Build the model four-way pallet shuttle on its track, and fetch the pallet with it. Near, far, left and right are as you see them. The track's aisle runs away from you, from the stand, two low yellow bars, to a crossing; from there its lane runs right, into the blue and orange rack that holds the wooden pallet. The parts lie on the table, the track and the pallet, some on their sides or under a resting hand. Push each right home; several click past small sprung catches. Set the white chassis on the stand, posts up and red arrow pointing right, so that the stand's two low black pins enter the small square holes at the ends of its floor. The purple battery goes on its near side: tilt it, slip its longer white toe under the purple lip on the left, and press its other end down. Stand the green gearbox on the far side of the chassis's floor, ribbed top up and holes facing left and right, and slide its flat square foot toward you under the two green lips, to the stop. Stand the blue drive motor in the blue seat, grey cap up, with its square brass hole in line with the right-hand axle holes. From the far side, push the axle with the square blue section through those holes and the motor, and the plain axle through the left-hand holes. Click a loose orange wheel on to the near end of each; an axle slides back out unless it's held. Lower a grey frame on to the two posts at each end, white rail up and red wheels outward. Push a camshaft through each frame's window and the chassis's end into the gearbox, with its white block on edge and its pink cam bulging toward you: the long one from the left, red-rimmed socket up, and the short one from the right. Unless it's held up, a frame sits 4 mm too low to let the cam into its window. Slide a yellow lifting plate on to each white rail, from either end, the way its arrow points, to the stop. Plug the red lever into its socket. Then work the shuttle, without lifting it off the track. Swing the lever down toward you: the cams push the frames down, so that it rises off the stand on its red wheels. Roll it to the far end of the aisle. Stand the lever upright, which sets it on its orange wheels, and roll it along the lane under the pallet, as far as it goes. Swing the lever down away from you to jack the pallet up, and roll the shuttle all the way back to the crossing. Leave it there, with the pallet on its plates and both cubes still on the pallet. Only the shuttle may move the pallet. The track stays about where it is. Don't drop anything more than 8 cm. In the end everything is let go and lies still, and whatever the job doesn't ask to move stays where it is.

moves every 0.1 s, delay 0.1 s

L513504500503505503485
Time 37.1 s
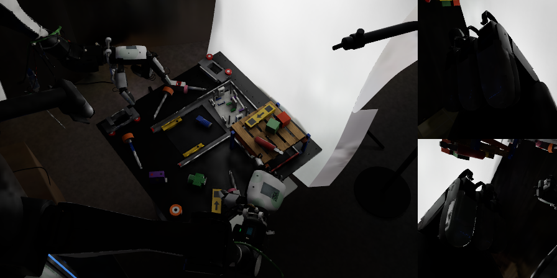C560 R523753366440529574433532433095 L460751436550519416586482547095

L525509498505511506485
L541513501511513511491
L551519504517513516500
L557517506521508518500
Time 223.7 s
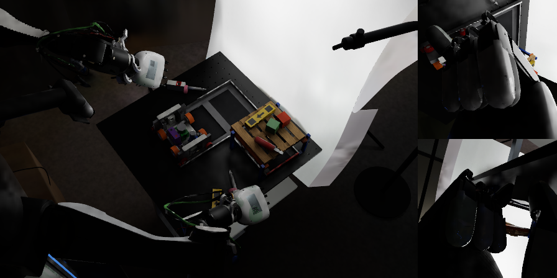C560 R523780362485561578402501480017 L450744441466594496593534511032

hold
hold
R498490501 L507502493496495501540
R497480501500499501490 L515504486493489502540
R492472509502493501490 L526505475490486503540
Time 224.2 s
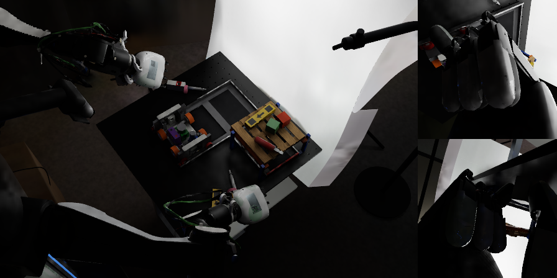C560 R521778363483562577402498479017 L451745438466593487592536517054

R492469514502488499490 L532506466487484503536
R484477524502480499490 L536507461486483504527
R478487531502474499490 L535508460486483505517
R476498531500476499490 L535508460486483505511
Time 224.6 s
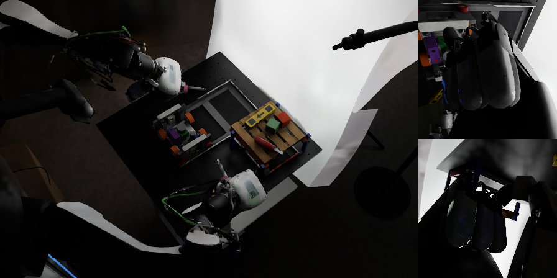C560 R515770371464560571410499456017 L463748425470587460583544533083

R479504527499481499490 L534508460486482504507
R484506521501490500490 L533508461486482504506
R489506516502497500490 L533508461486482504505
R495503509 L528507467488485504500
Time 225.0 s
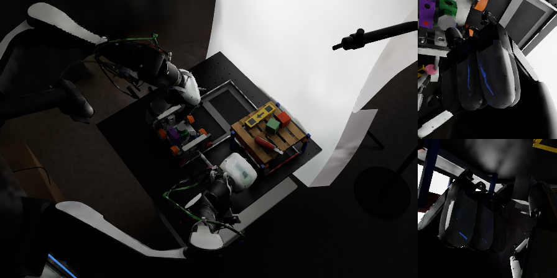C560 R509772379454561564419500441017 L476751410481574436570556544086

R498500505 L522506474491489503500
R501498502 L512504485495494502500
R503497501 L504502495
R503498501
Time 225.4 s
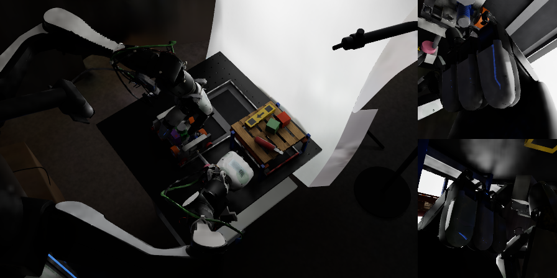C560 R507773380453561564419499441017 L481752402485568428565562545086

R502498501
R502498501
hold
hold
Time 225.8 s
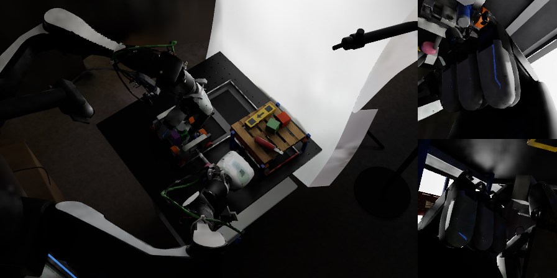C560 R508773380454561565419500442017 L481752403485568428564562545086

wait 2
R497499501 L502504502505500494500
R494498502499500501490 L505508505509500488500
R494498504499501501490 L506512507514501481500
R493498505 L508514508516501476500
R494499503 L507515508517502476500
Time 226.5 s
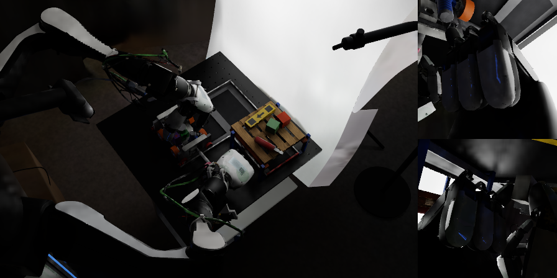C560 R508772381455562565418500443017 L486756405506579440574537556086

R495500502 L506515508517502477500
R496501501 L504516503513503482500
R496501501 L503516498509504487500
R497500500 L502519498505502494500
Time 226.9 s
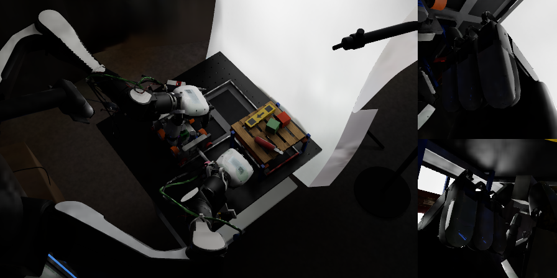C560 R507772381455561565418500443017 L488762407528584453581506559086

R497500500 L502520500
R498501500 L502517499
R498500500 L502513499
R499500500 L502507498500501499472
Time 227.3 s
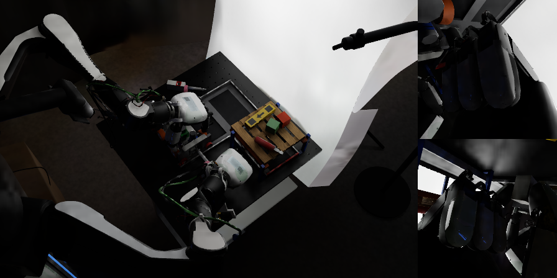C560 R507772381454561565418500443017 L488769408529585455581504559086

L501503498500501499472
L501500499500500500480
L500500499500500500492
L501499499500500500492
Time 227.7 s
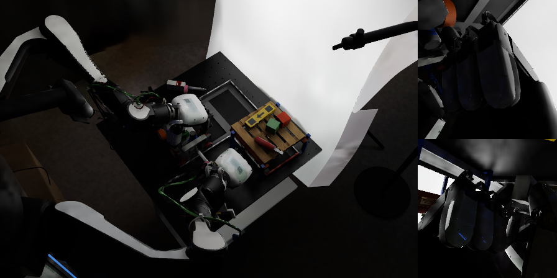C560 R507772381454561565418499442017 L489770408529585455581503558074

L501499499500501500492
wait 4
R499500501
R497500503
R495500505500501500490
R494500507
R493500507
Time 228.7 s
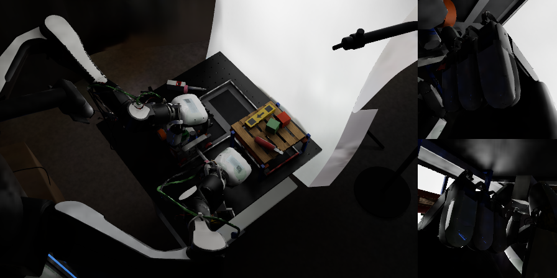C560 R506772383455562565418500443017 L489770407529585455581503558074

R494500507
R493500508
R493500508
R494500507
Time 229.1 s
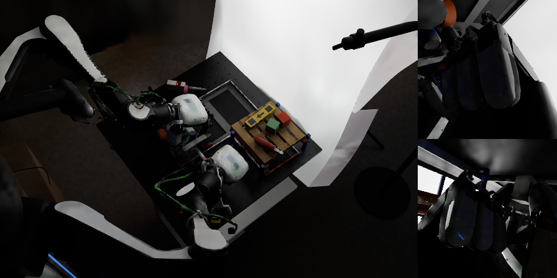C560 R504772385455562564418500443017 L489770408529585455581503558074

R494499507
R494499507
R494499507
R494499508
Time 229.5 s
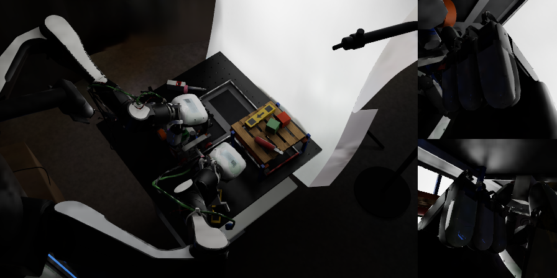C560 R503772386455562564418499443017 L489770408529585455581503558074

R494499508
R494499508
R494499508
R495499507
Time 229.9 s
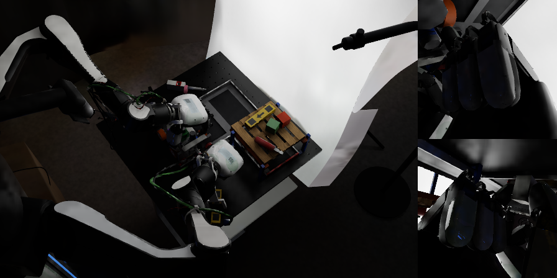C560 R501772389455562564418499443017 L489770408529585455581503558074

R496499505
R498499503
R499499502
R499499502
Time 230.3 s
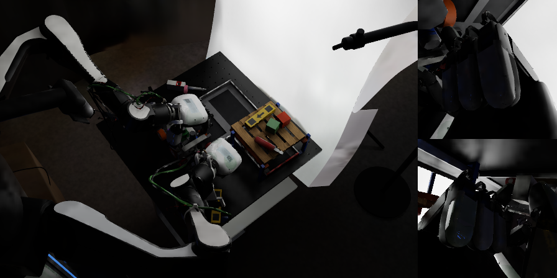C560 R500772390455562565418499443017 L489770407528585455581503558074

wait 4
R501500502 L500498499
R502501502 L499496498
R500501504 L499495499
R498501505 L500494501
R497501506 L500495501
R497501505 L500495500
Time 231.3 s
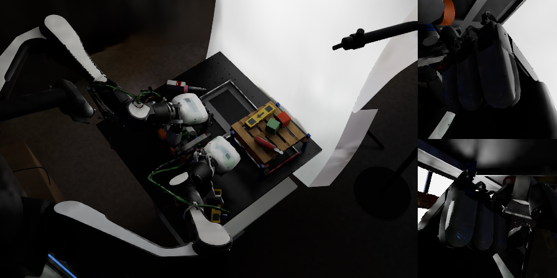C560 R499772392454561565418499443017 L489768407528585456581503558074

R497501505 L500497500
R496500506
R496500506 L500501500
R497500505 L500503500
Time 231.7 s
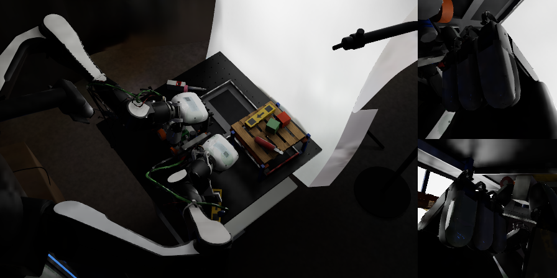C560 R498772393455561565418499443017 L489768408529585456581503558074

R498500503 L501503500
R499500503 L501503501
R498500503 L500503500
R498500503 L500503498
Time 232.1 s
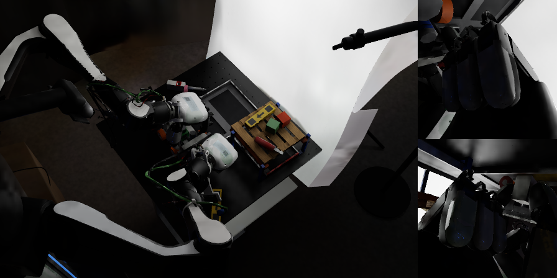C560 R498772393455562564418499443017 L489768408529585455581503558074

R498500503 L500504499
R498499503 L500504498
R497500503 L500504499
L500503499
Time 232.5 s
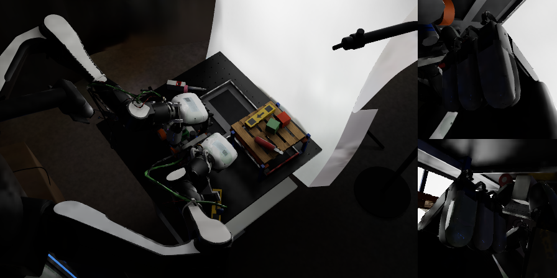C560 R497772394455561565418499443017 L489769408529585455581503558074

R497499501 L499500498
R495498502 L499497497
R495499503 L499497498
R495499503 L499497500
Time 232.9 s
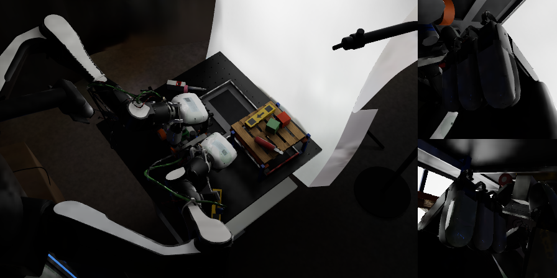C560 R497772394455562565417499444017 L489768408529585455581503558074

R495499503 L500498501
R495499502
R496499501
R496500501
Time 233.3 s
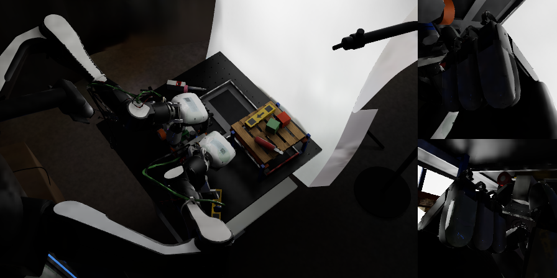C560 R497772395456562565417500444017 L489768408528585455581503558074

R497500501
R496500501
R496499501
R496500501
R497500501
R497500501
R500501500 L500500499499499500523
R503502498499499500490 L500500500499499500523
R505502497 L500499500500500499514
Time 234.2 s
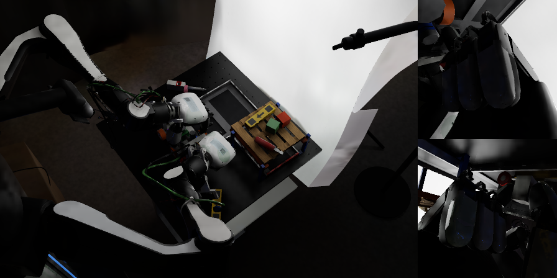C560 R497772395456562565417500444017 L489768407529584455581503559080

R504502497499500500526 L499501501501500500510
R504501497499500500526 L499502501500500500507
R504501497499500500518 L499502501500500501505
R505503496498501499512 L499501501500500501505
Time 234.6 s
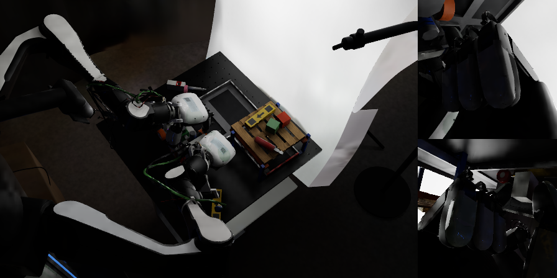C560 R496772396454560565418499442027 L489768407529584455581503558086

R505504494498501499508
R505503495498501499506
R505502495499501499505
R503502496499501499505
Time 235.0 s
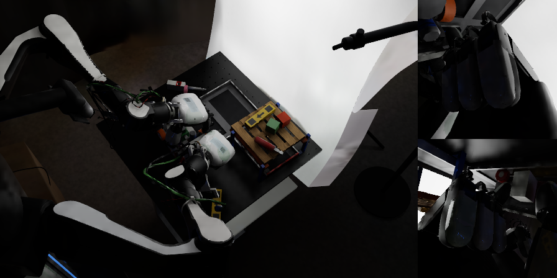C560 R496772396454561565418499443030 L489768407529584455581503558086

R502502497499500499505
R501501499500500500505
R501501499500500500505
R501500499500500500505
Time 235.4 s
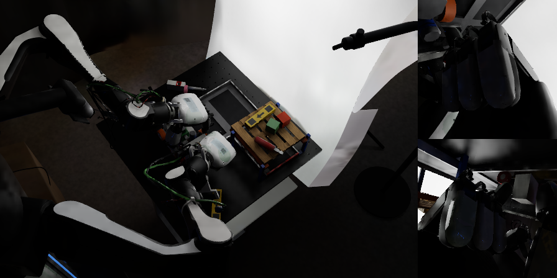C560 R497772395454561564418499443031 L489768407529584455581504558086

R501500500500500500505
R500500500500500500505
R499500501500500500505
R499500501500500500505
R500492499 L500490500
R500485498 L499480502
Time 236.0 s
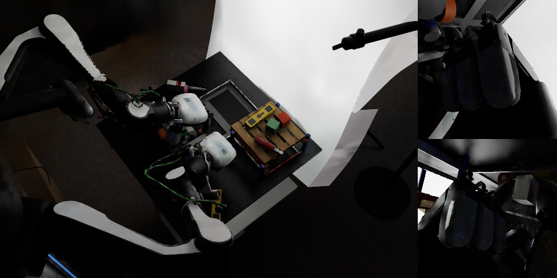C560 R497772394455562564418499443031 L488767407528585454581505558086

R504477495 L497471510500497500492
R508473491 L493469518500494501492
R509476490 L487479536500486504495
R510479491 L482488550500480506500
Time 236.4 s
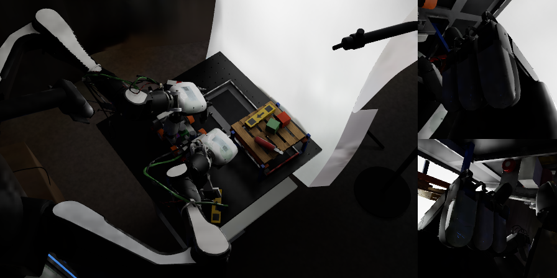C560 R499764392455562564418499443031 L486757412529585456578506563084

R505488495 L478496558499477507500
R502494498 L476499562499475508500
L476501560500475509500
R498499500 L476502559499476509500
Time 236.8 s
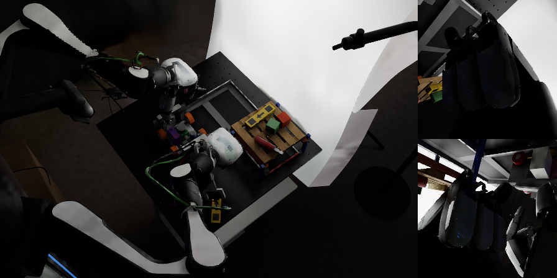C560 R500761391455562564418499443031 L478756434531588465553514583084

R498499500 L479514550499477508500
R498499500 L482525543499477508500
L485532531499481508500
L490531520500485507500
